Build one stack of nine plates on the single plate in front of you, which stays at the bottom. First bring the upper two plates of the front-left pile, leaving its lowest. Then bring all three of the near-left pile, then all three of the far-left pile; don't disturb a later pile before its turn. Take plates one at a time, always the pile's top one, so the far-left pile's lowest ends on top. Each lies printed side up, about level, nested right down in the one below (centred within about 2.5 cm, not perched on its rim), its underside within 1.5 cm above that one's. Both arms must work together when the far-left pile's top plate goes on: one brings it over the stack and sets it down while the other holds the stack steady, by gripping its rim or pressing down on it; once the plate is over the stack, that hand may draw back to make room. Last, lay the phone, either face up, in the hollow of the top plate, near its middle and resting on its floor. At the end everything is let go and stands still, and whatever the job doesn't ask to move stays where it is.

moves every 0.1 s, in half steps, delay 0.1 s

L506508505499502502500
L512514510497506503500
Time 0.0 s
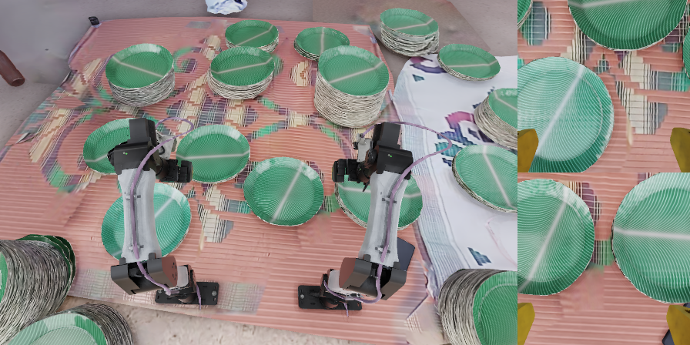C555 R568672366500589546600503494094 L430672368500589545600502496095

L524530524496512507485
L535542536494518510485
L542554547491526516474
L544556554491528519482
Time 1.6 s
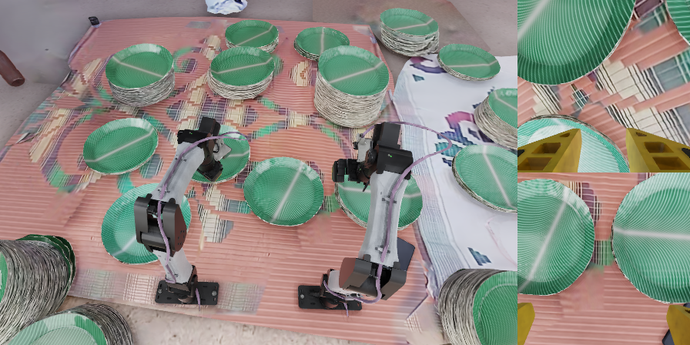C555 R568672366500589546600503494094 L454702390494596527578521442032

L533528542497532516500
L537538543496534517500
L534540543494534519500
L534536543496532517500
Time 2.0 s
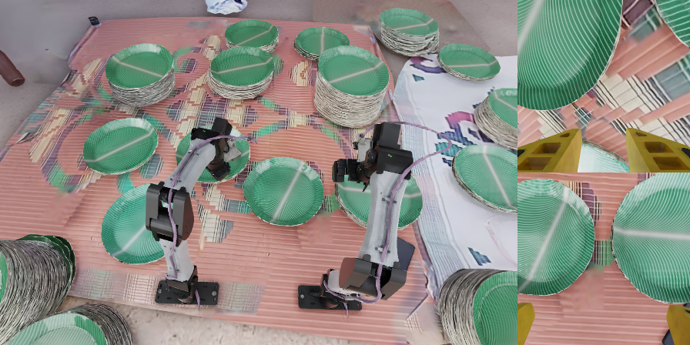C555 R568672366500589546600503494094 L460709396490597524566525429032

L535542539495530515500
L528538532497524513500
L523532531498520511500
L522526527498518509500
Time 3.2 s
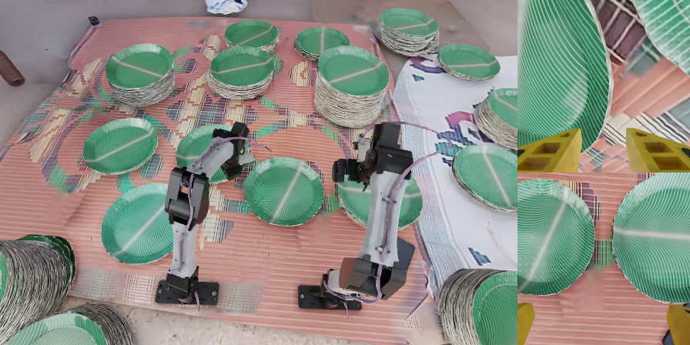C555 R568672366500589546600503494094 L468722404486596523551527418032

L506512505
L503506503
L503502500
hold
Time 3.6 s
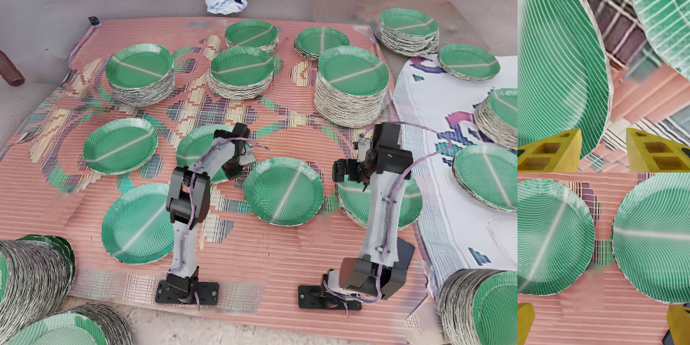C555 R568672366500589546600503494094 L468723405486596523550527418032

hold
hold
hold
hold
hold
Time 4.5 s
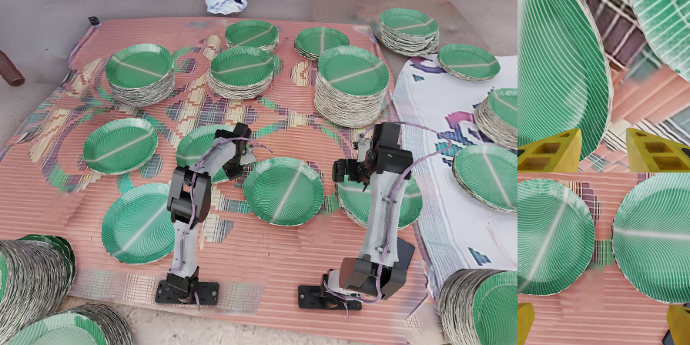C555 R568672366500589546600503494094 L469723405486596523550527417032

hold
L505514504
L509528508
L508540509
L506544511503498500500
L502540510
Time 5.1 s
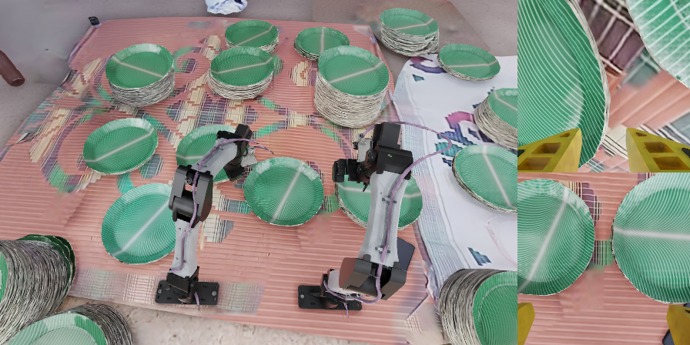C555 R568672366500589546600503494094 L470727406485596522549526417032

L500536506
L499532507
L499530507501496498500
L498528506
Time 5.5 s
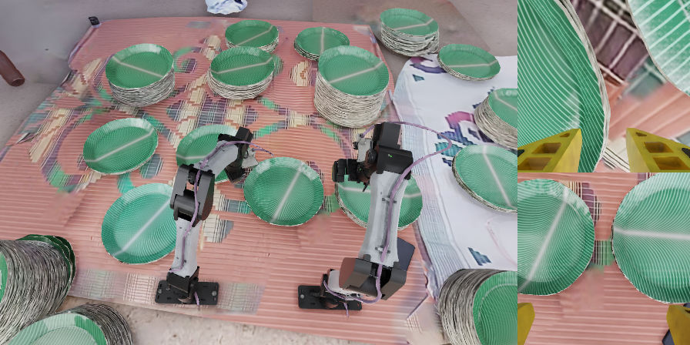C555 R568672366500589546600503494094 L470730407485596523549527417032

L496526502
L494524500
L493524499
L494522500
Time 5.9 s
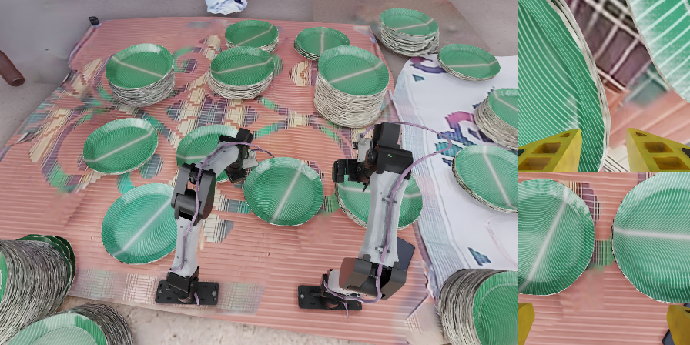C555 R568672366500589546600503494094 L470732408485596523549527417032

L496520499
L494518498
L494516498
L494514498
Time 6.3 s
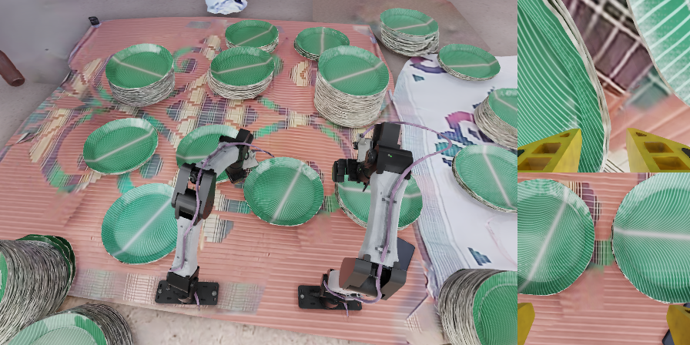C555 R568672366500589546600503494094 L470733408485596523549527417032

L495512496
L496506499
L497504500
hold
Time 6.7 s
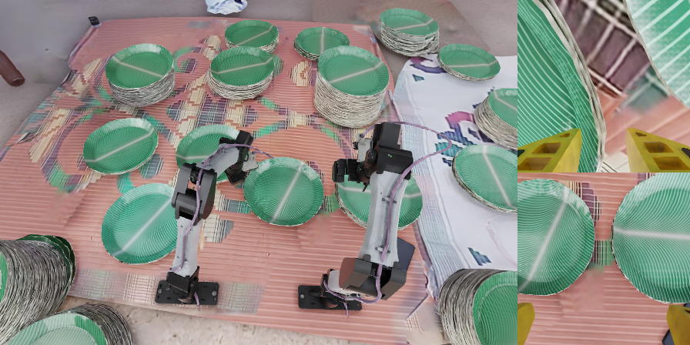C555 R568672366500589546600503494094 L470735407485596523549527417032

hold
hold
hold
hold
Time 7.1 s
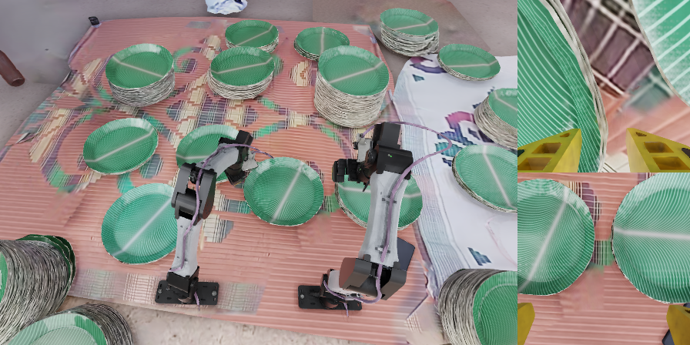C555 R568672366500589546600503494094 L470735408485596523550527418032

hold
L500502500
L500504500
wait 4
L500502500499500502468
L500502500499500502468
L500500500500500500489
hold
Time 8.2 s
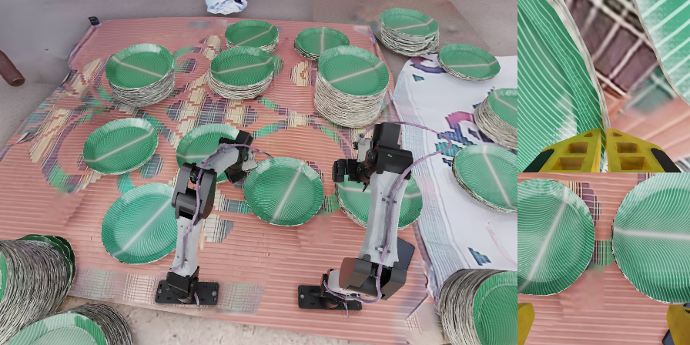C555 R568672366500589546600503494094 L469735408485596523550528418003

hold
hold
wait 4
L501500498500500500519
L501500498500500500519
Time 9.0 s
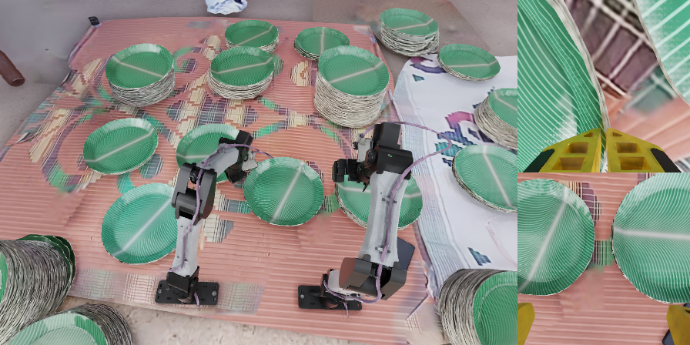C555 R568672366500589546600503494094 L469735408485596523550528418007

L501500498500500500514
L501498498
hold
hold
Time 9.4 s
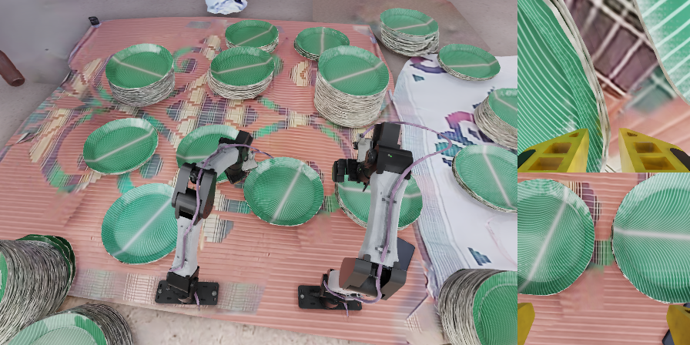C555 R568672366500589546600503494094 L469735407485596523550527418021

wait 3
L500496497
L500496497
hold
hold
L500496500
L502496501
L502496501
L502496501
L499496502
L499496502
L500496500
L502496501
L500496500
L500496500
L500494500
L500494500
L500494500
L502494501
L502494501
L500494503
L500494503
L500494503
L502494501
L500494503
L500496503
hold
hold
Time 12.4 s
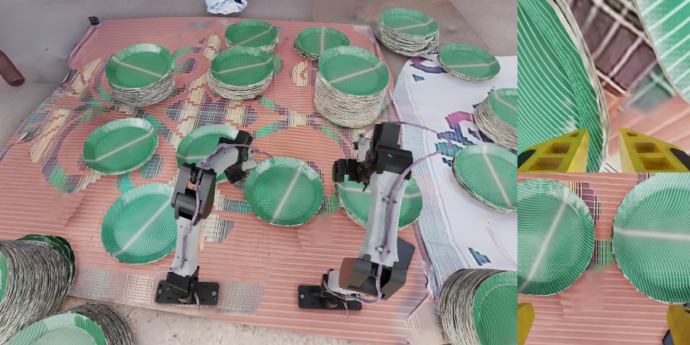C555 R568672366500589546600503494094 L469735407485596523550528418021

hold
L502500501500500500479
L502500501500500500479
L502500501500500500493
hold
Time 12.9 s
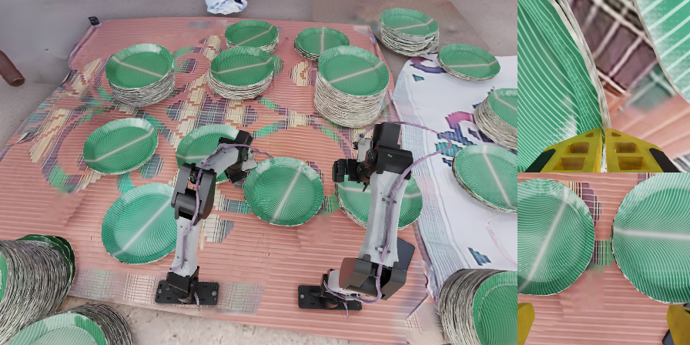C555 R568672366500589546600503494094 L469735407485596523550528418002

hold
hold
hold
hold
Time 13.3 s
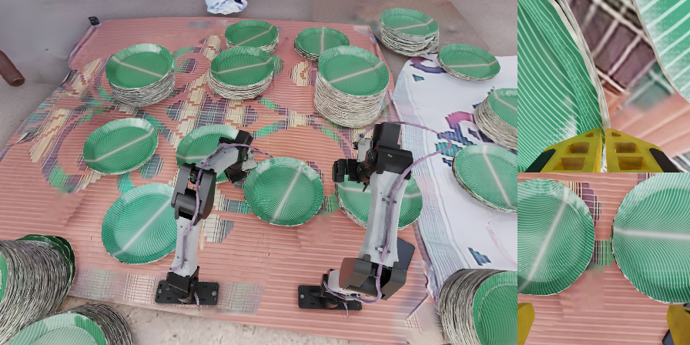C555 R568672366500589546600503494094 L469735407485596523550527418002

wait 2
L500490500
L500478500
L500460500
L500446497502498501498
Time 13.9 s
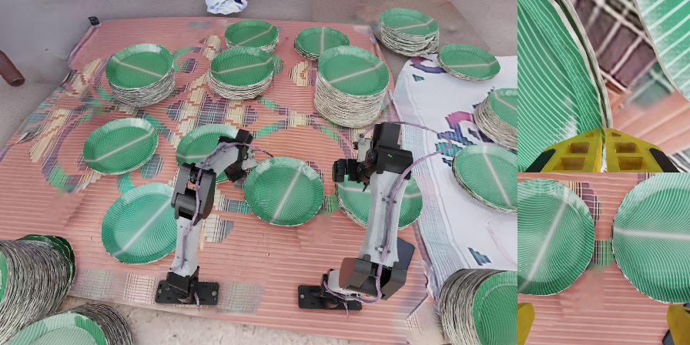C555 R568672366500589546600503494094 L469733408485596523550527418002

L500432494506498505498
L498420490509498508498
L498420490512500510498
L495424493515500513498
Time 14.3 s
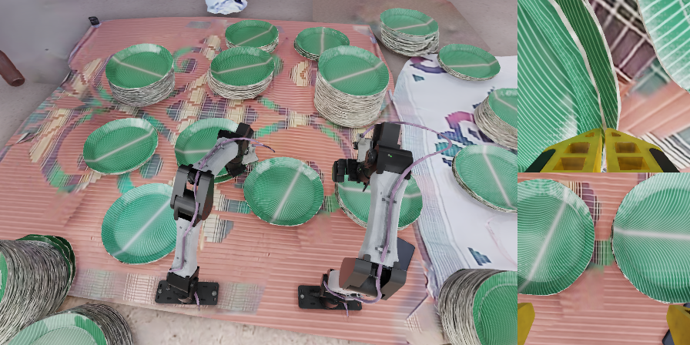C555 R568672366500589546600503494094 L470724408484595525551530419002

L491440495514500515498
L488454495512498513498
L490470496509498511498
L491480498506498508498
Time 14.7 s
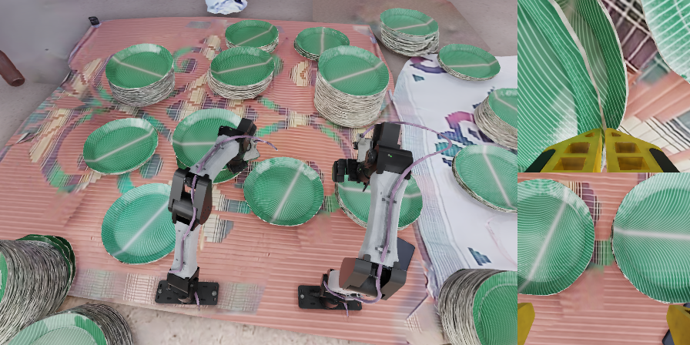C555 R568672366500589546600503494094 L470715407480593531549537421002

L493486499506498505498
L494488500505498504498
L496488502505500504498
L496488502505500504498
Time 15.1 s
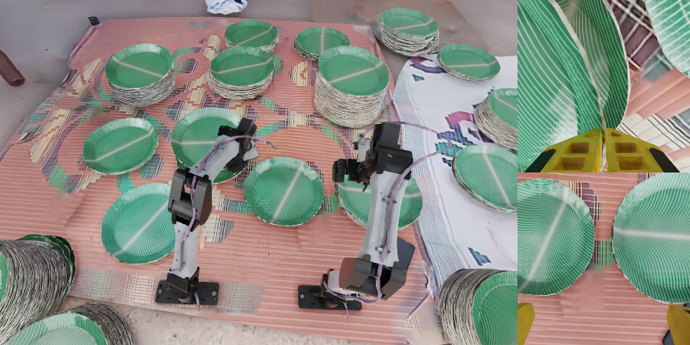C555 R568672366500589546600503494094 L470715407479593531549537421002

L497488500
L497490500
L498496499
hold
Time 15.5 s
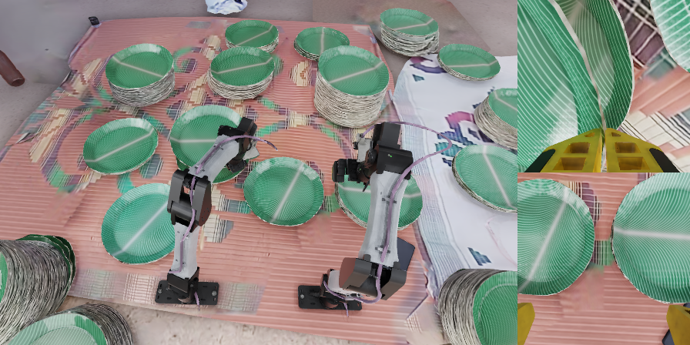C555 R568672366500589546600503494094 L470713408478592533548540422002

L500506500
L500506500
L500506500
L500506500
L500506500
L500506500
L500506500
L500506500
L507504492
L512502486497504500498
L526500470496508499498
L535494459494512498498
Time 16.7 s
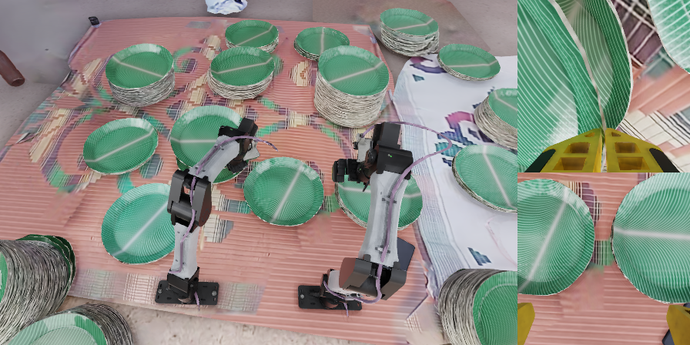C555 R568672366500589546600503494094 L470714407478592533547539421002

L545488441490518496498
L553482430488524495498
L541486438488520495498
L541492432485524495498
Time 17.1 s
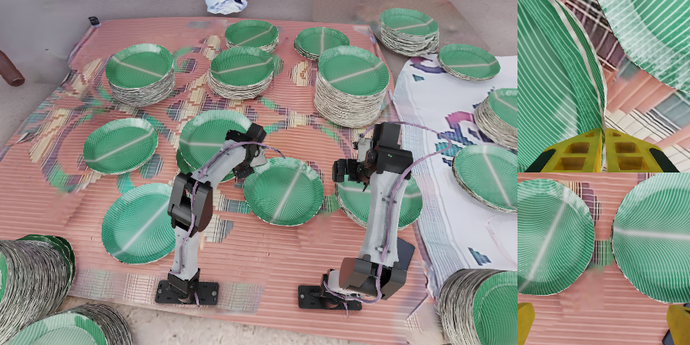C555 R568672366500589546600503494094 L478713399481593532540537416002

L540496429484528497498
L541498425483530498498
L548496420487536497498
L551494420491538498498
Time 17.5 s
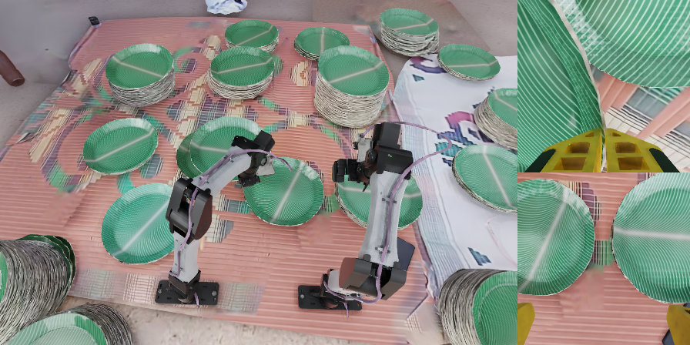C555 R568672366500589546600503494094 L486712388487595528527531409002

L544496427494534498498
L551494433497536497498
L554496435500538497498
L548498441500534497498
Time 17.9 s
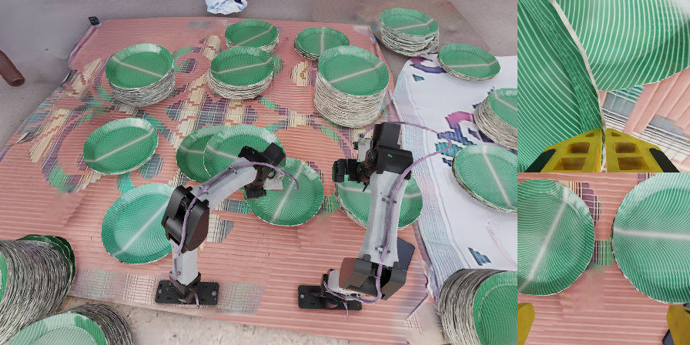C555 R568672366500589546600503494094 L492712377490595529511530405002

L554498441501534496498
L557498444500534494498
L561500442500534494498
L563516446498528496498
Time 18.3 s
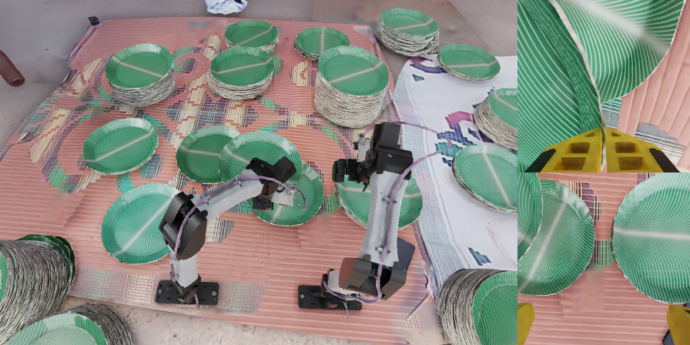C555 R568672366500589546600503494094 L500712367496595530494530405002

L560534452498522496498
L556546456498516496498
L546562468498510499498
L537570482
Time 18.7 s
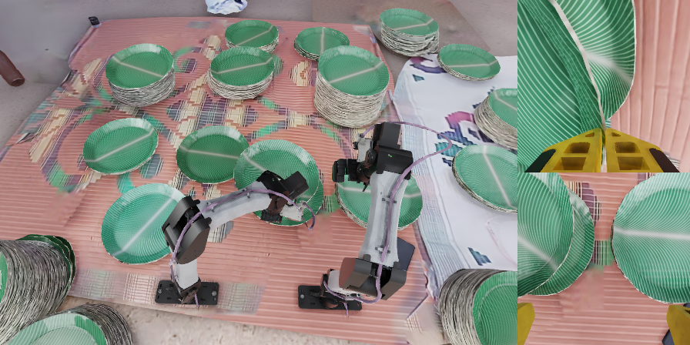C555 R568672366500589546600503494094 L509715359501595531481531407002

L528572492
L517568499
L514556502
L511548502
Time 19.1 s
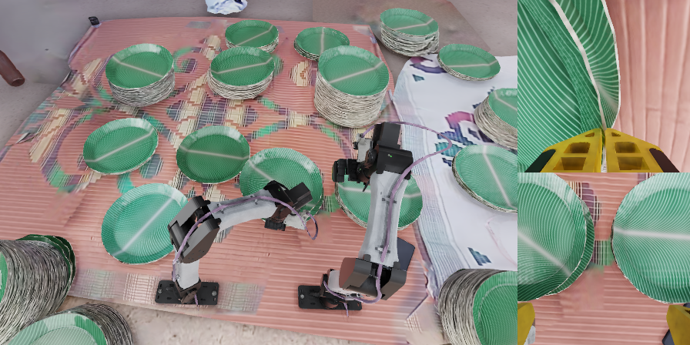C555 R568672366500589546600503494094 L512725357501595531480530407002

L511542502
L508540499
L507538498
L504538498
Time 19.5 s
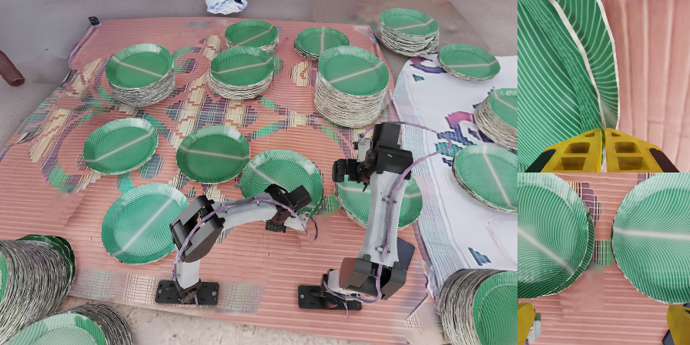C555 R568672366500589546600503494094 L512728357502595532481531407002

L504538498
L503538497
L503532497
L503526497
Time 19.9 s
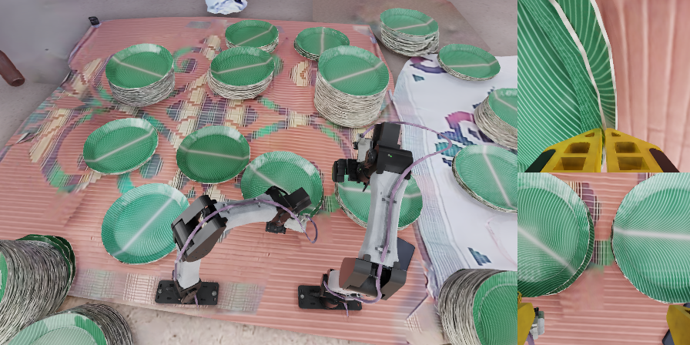C555 R568672366500589546600503494094 L513731357502595532481531407002

L501522498
L500522497
L500522497
L498522496
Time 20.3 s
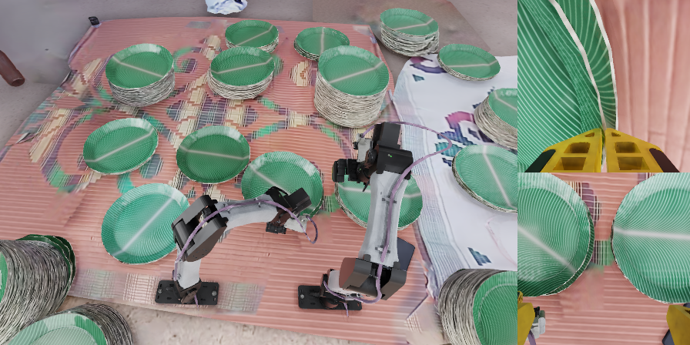C555 R568672366500589546600503494094 L513731358503595532481532407002

L498518496
L498512496
L500504497
hold
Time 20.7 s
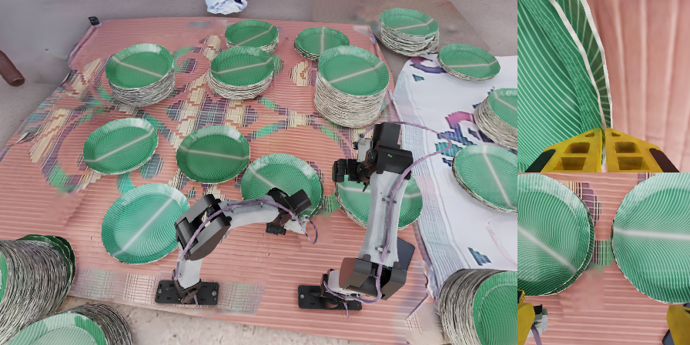C555 R568672366500589546600503494094 L513734357501595531481530407002

hold
hold
L501500498498500499526
L501500498500500497526
L501498498501500498518
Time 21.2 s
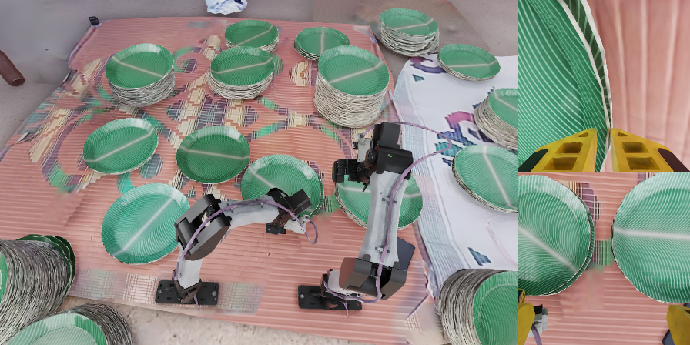C555 R568672366500589546600503494094 L513734357501595531481531407018

hold
L501480496
L499466492
L498438490500492500500
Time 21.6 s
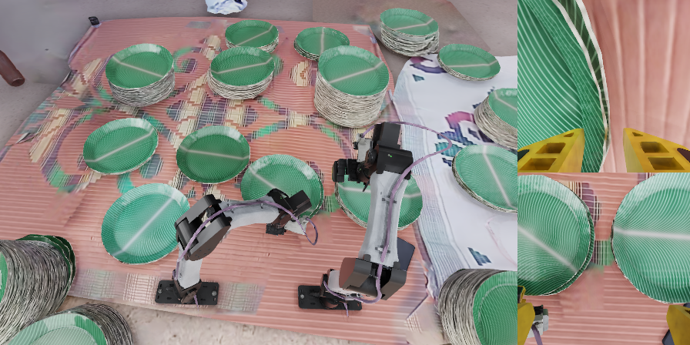C555 R568672366500589546600503494094 L513734357501595531481530407027

L499408489500484497500
L486400517502476494500
L462410538501472496500
L444432547498472499500
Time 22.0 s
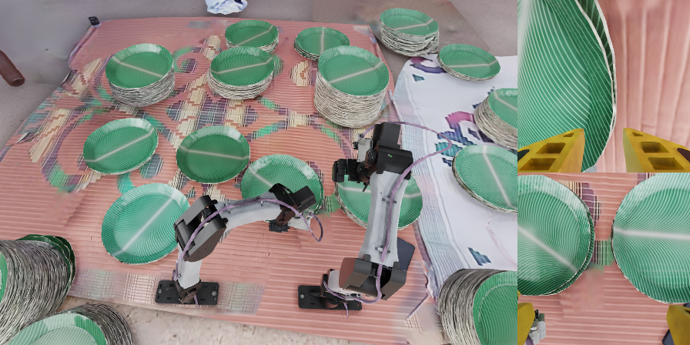C555 R568672366500589546600503494094 L514725357501595531487530406027

L430452559497468500500
L432460560498468499500
L434464564500470497500
L455468546500478497500
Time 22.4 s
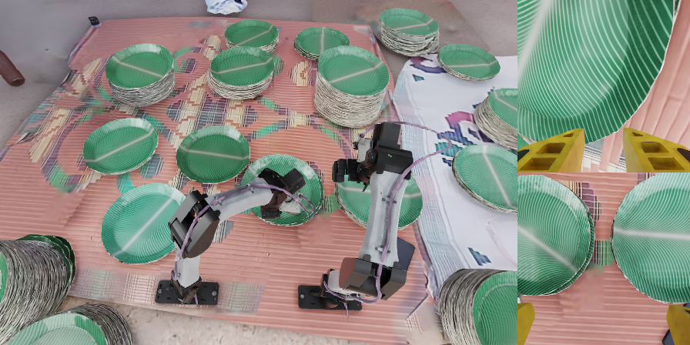C555 R568672366500589546600503494094 L504720366495596529503529404027

L458472548501478496500
L455476551500476497500
L448482563500472497500
L455488551498476499500
